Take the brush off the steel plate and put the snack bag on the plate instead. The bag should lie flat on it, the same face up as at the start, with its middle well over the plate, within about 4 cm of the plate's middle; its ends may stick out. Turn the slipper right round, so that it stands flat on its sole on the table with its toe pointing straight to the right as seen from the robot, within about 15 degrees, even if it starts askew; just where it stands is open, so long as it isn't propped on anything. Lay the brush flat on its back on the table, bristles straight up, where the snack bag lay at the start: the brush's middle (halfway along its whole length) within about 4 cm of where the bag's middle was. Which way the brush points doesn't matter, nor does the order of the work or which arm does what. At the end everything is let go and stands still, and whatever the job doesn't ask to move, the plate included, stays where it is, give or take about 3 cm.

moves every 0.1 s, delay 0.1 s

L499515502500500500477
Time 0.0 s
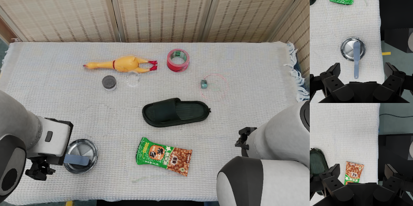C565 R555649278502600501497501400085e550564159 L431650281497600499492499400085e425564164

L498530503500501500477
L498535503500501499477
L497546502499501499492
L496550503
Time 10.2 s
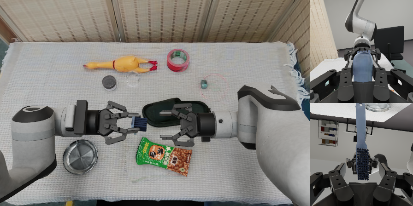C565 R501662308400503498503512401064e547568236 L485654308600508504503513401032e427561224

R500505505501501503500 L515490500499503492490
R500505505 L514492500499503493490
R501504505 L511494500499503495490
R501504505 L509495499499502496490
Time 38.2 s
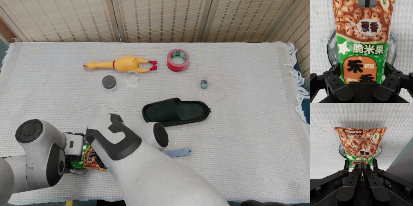C565 R440698292428569498501498400002e524570229 L418716293500600500502500400079e427562227

R477505506502499508499
R481506506503499506499
R483504506503499506499
R485504505503499505499
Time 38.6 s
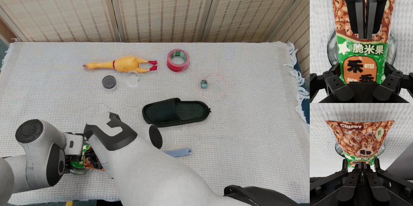C565 R434702292425566498501497400002e521573233 L418716293500600500502500400079e427562227

R486503505503499504499
R487502505503499504499
R488501505503499504499
R489500504504499504499
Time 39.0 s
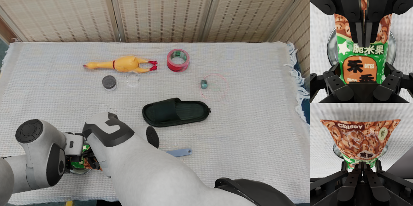C565 R432705292424565497501497400002e519576235 L418716293500600500502500400079e427562227

R489500504504499503499
R489500504504499503499
R490498504503499503499
R492497504503499503499
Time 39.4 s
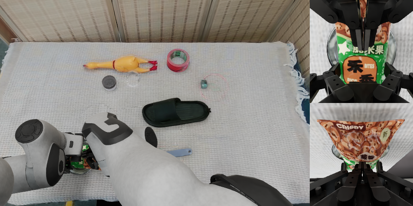C565 R430707292424565497501497400002e518577237 L418716293500600500502500400079e427562227

R493496504504499503499
R494496503504499502499
R494496503504499502499
R494496503503499502499
R494496503503499502499
R495496503503499502499
R495496503503499502499
R495496503503499502499
R495496503503499502499
R495496503503499502499
R495496503503500502499
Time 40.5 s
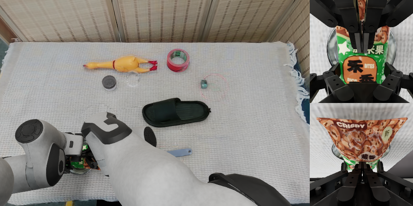C565 R429707293424564497501497400002e518577237 L418716293500600500502500400079e427562227

R496497502502500502499
R498498501
hold
hold
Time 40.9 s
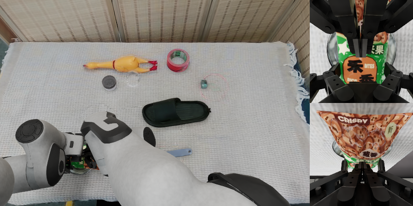C565 R428706293423563498502499400002e518578237 L418716293500600500502500400079e427562227

L500501500500500500514
L500501500500500500506
L500501500500500500506
L500501500
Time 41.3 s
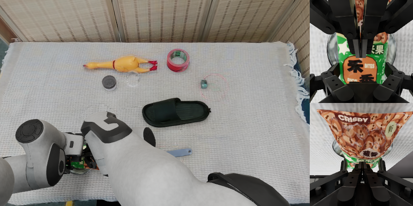C565 R428706293423563498502499400002e518578237 L418716293500600500502500400084e427562227

L500501500
L500501500
L500501500
L499501500
L499501500
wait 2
L499499500
L499498500
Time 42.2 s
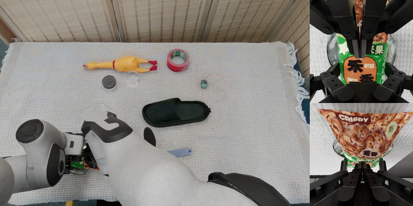C565 R428706293422563498502500400002e518578237 L418716293500600500502500400085e427561227

L499493500
L499488500
L499476500
L499463500
L499450500
L500441499
L500439497
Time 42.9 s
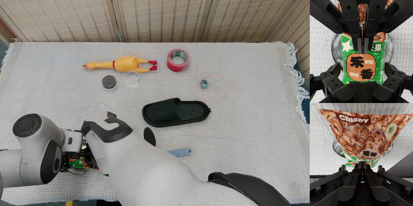C565 R428706293422563498502500400002e518578237 L418709294500600498501498400085e425560221

R501499500 L499439495
R501498500 L497441494
R501498500 L495446494
R505490500 L495454494
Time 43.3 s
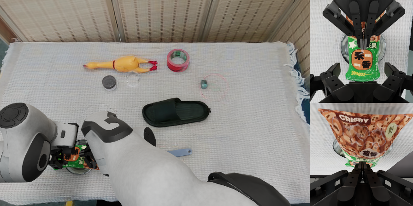C565 R428706293422563498502499400002e518578237 L419694294502600499501499400085e421557205

R508483500 L494461494
R519473504501500498499 L494474494501499503500
R529467507500499495499 L494484495501499503500
R530471503499499494499 L493491495500498503500
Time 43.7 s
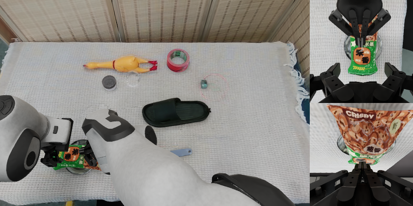C565 R429703296422562500501501400002e520576236 L420684294503600500500500400085e419557195

R537476506498500492499 L493495495500498503500
R542482508498499489499 L493495495500498503500
R546486511497499487499 L493495495500499503500
R548487515497500486499 L493495495500499503500
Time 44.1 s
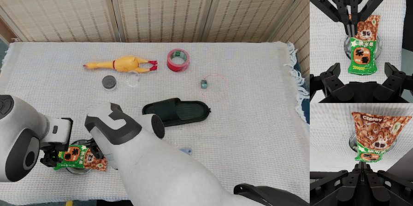C565 R437696301426567500502502400002e524572233 L420683294503600499501499400085e419557194

R549487517498500486499 L493495496500499503500
R548487517498500486499 L493495496501499503500
R536490509498501490499 L493495496501499503500
R536489508497501490499 L493495496501499503500
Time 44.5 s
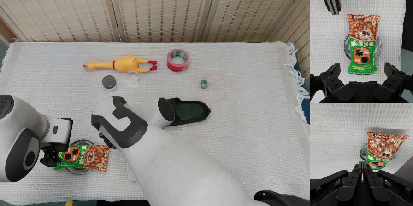C565 R450693309434575500503503400002e528570231 L420683294503600499501499400085e419557194

R538490509497500489499 L493495496501499503500
R543488513497500487499 L493495496501499503500
R534489509498501490499 L494495496
R535488512498501490499 L497495496
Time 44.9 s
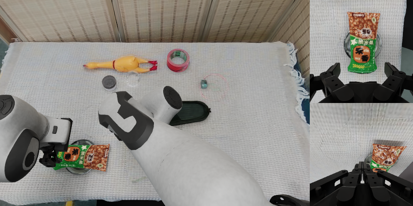C565 R459691314441581500504502400002e530568230 L418683294501600500501500400085e419557194

R536489515498501488499 L499496496
R541489519498501487499 L500498496
R531490515498501490499 L501500496
R532493517498501490540 L501500496
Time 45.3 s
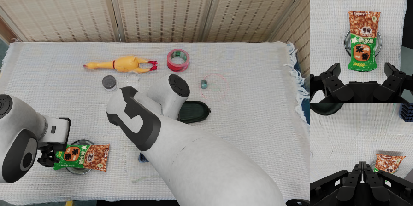C565 R469689320449586500504502400002e532567230 L418682294500600500501500400085e419557193

R535496518498501488540 L501500496
R540498522498501486540 L500500496
R530499518499502489529 L500500496
R531501521499502489516 L500500496
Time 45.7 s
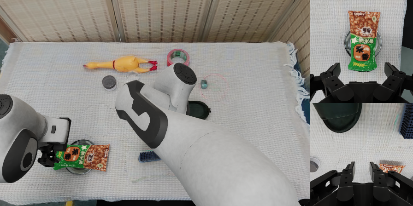C565 R479687325456590499505502400036e534567231 L418682294500600500501500400085e419557193

R533505523499501488500 L500500496
R539508527498501486500 L500500496
R531508523498502488500 L500500496
R532509526498502488500 L500500497
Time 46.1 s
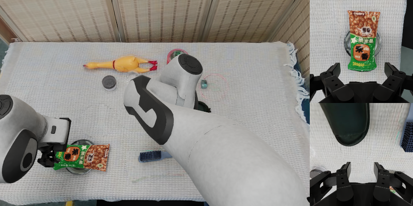C565 R488687330464593500506502400045e535568232 L418682293500600500501500400085e419557193

R534509527499502487500 L501500498
R539509530499502485500
R531507525499502487500
R532507526499502487500
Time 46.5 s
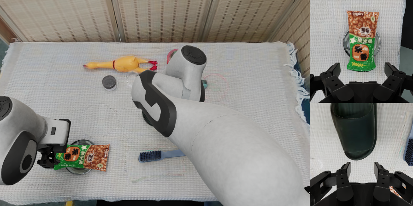C565 R498689337473596500506501400045e534570236 L418682293500600500502500400085e419557192

R535507528499502486500
R539507531499502485500
R532506526499502488500
R530506525500502488500
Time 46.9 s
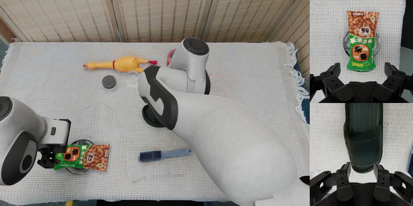C565 R507690343481598500506501400045e534573239 L418682293500600500502500400085e419557192

R528505523500502488500
R527504522500502488500
R524503520500503489500
R522503518500503490500
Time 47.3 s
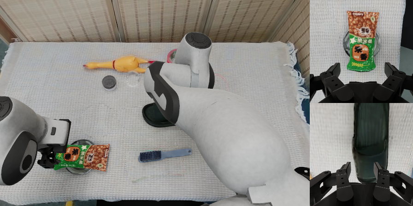C565 R514692348488599500507501400045e534575243 L418682293500600500502500400085e419557192

R518502516500503491500
R516502514500502491500
R514501513500502492500
R514501513500502492500
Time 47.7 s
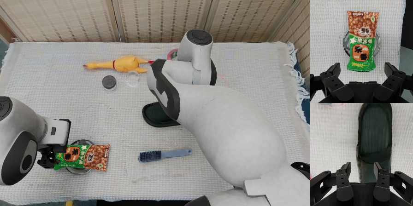C565 R518692351492600500507500400045e533577245 L418682293500600500502500400085e419557192

R514501512500503492500
R515501513500503492500
R513500511500503492500
R510500510500502493500
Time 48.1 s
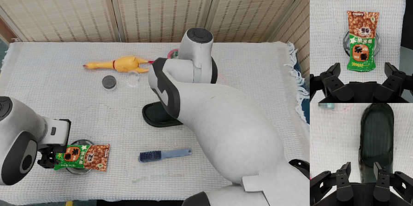C565 R520693353494600500507500400045e533578246 L418682293500600500502500400085e419557192

R508500508500502493500
R506499507500502494500
R506499507500503494500
R506499507500503494500
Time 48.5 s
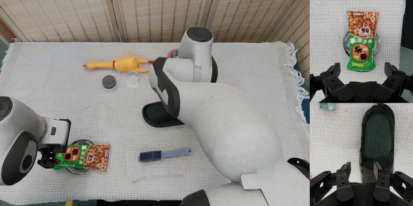C565 R521693353495600499507500400045e533578246 L418682293500600500502500400085e419557192

R506499507500503494500
R507499506500503494500
R507500506501502494500
R507500506501502494500
R507500506501502494500
R507500506501502494500
R507500506501502494500
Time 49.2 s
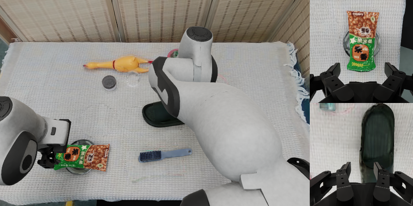C565 R521693353495600499507499400045e533579246 L418682293500600500502500400085e419557192

R505500506501503495500
R502500506501502497500
R500500504
R500500503
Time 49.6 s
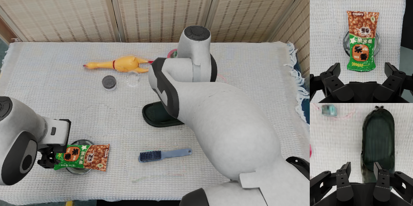C565 R523693354499600500505500400045e533579247 L418682293500600500502500400085e419557192

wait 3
R502509500
R504520498500502499500
R504533498
R503543499
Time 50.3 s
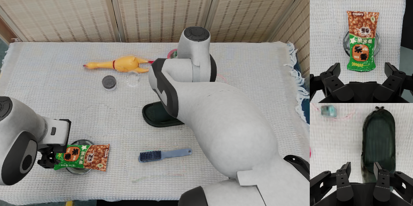C565 R523695355500600499505499400045e532580248 L418682293500600500502500400085e419557192

R502546499
R499545499
R497533498
R495522499501501503500
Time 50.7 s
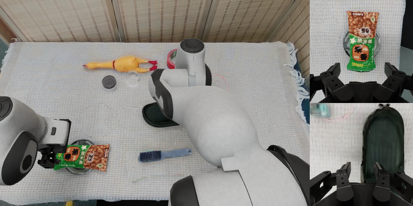C565 R525708354503600499505499400045e530585252 L418682293500600500502500400085e419557192

R494509500501501504500
R494501501502502505500
R494498501502502505500
R494498501502502505500
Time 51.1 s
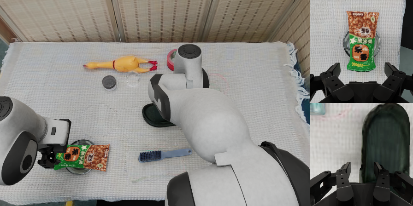C565 R525712354504600499505499400045e529588254 L418682293500600500502500400085e419557192

R494498500501502505460
R494498500501502505460
R494498500501502505460
R494498501501502505473
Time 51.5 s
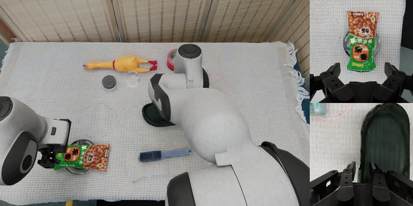C565 R525712354504600498505498400022e529588254 L418682293500600500502500400085e419557192

R495502502502501504483
R495503502502501504483
R495503502502500504484
R495503502502500504490
R495503502502500504490
R495503502502500504490
R495503502502500504490
R495503502502500504490
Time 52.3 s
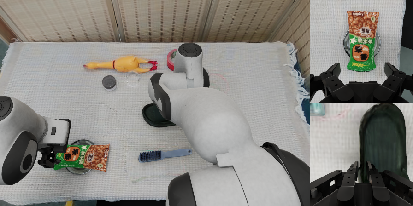C565 R525711354504600498504498400017e530587254 L418682293500600500502500400085e419557192

R495502501502500504490
R495500501502499503490
R495498501502499503490
R495487501502499503490
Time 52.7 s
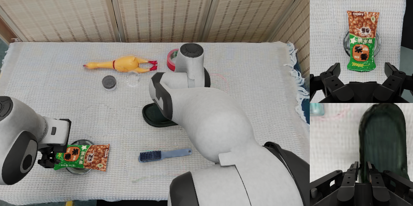C565 R525712354502600498503498400016e530587254 L418682293500600500502500400085e419557192

R495476501502499503490
R495459501502499502490
R496445499
R498445496500499502487
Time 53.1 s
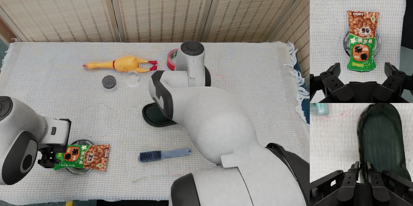C565 R524708356501600501503501400013e531585253 L418682293500600500502500400085e419557192

R500451492498499501487
R503465489497499500487
R505478489497499499490
R507487488496499498490
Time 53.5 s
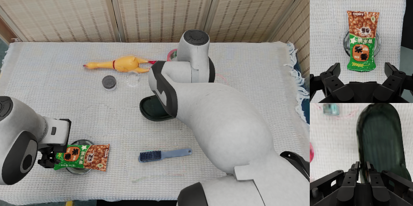C565 R522696357498600503503503400013e532581249 L418682293500600500502500400085e419557192

R507491488496499498490
R507491488496499498490
R507491489497499498490
R507491489497499498490
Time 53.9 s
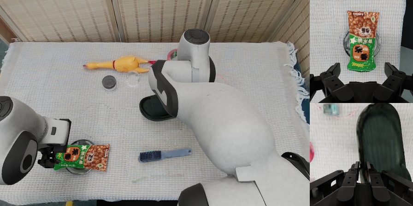C565 R522696357498600503503503400013e533581249 L418682293500600500502500400085e419557192

R507491489497499498490
R507491489497499498490
R507491489497499498490
R506491490497499498490
R504491492498499498490
R502493494
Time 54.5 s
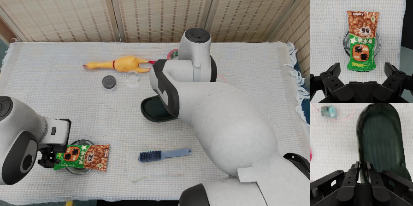C565 R524695356499600500503500400013e533580248 L418682293500600500502500400085e419557192

R500496495
R500498496
R500498496
R499498496
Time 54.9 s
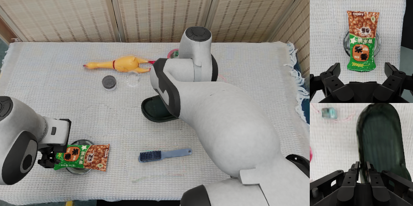C565 R524694355499600500503500400013e533580248 L418682293500600500502500400085e419557192

R499498496
R499498496
R499498496
R499498496
R499498496
R499498497
R500499498
R500499499
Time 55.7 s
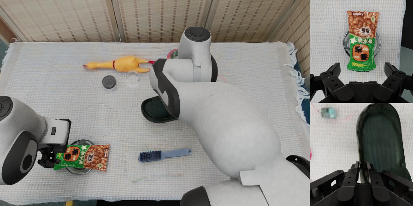C565 R524694355500600500504500400013e533579247 L418682293500600500502500400085e419557192

hold
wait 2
R499501497500487500490
R498501494500473500490
R496501491500459500490
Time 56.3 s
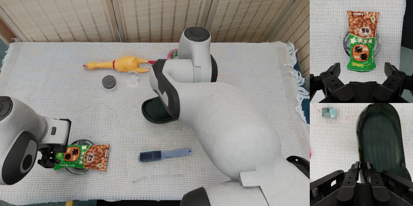C565 R524694354501600500510500400013e533579247 L418682293500600500502500400085e419557192

R494501490500452501490
R494501490501448502490
R495500491501446503490
R496501492501445503490
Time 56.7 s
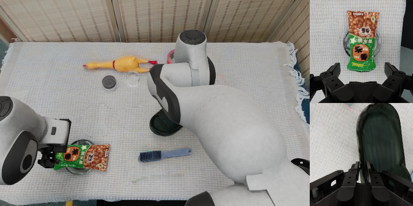C565 R523694350502600498554497416013e535577246 L418682293500600500502500400085e419557192

R496501493502444503490
R495501493502444503490
R494502493502444502490
R494501493502444502490
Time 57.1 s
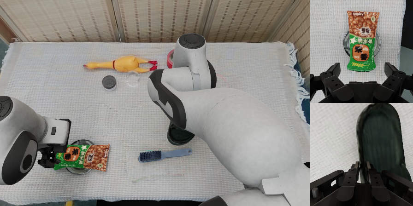C565 R521694347502600498591498460013e538575244 L418682293500600500502500400085e419557192

R494501493502444502490
R495501493502445503490
R496501493502445503490
R496501493502444503490
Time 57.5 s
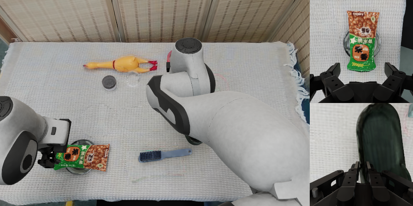C565 R520695343502600498599499516013e540574243 L418682293500600500502500400085e419557192

R496501494502444502490
R495501494502444502490
R495501494502445503490
R495502494502446503490
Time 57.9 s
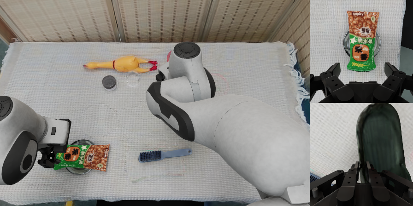C565 R518695340502600498574500568013e543573242 L418682293500600500502500400085e419557192

R496502494502447503490
R497507496502454502490
R497512497502460502490
R497520500502471502490
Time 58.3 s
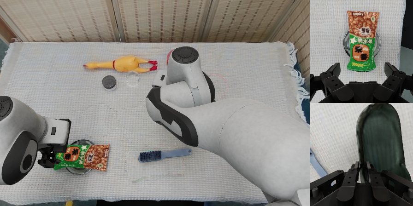C565 R517696337502600498530502595013e545572241 L418682293500600500502500400085e419557192

R497527502502480503490
R497532506502488503490
R497536509502494503490
R497534511502497503490
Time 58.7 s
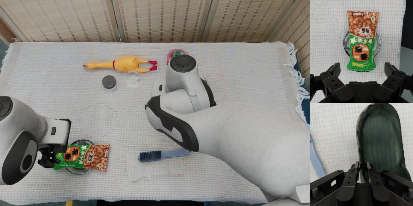C565 R517703334503600498510501600013e545573242 L418682293500600500502500400085e419557192

R497530512502498504490
R498523513502499503490
R499517513502499503490
R498512513502499503490
